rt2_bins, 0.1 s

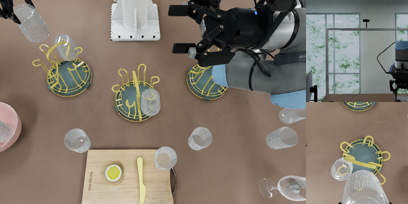R 313 -348 347, -2 -1 -100, 89 -45 -2, 67. L 565 52 542, -1 -100 0, -100 1 0, 88. Camera 834 -16 815, -40 9 -91, 7 100 7

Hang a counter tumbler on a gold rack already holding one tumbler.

0 128 128 128 128 128 128 176 128 128 128 128 128 128 0
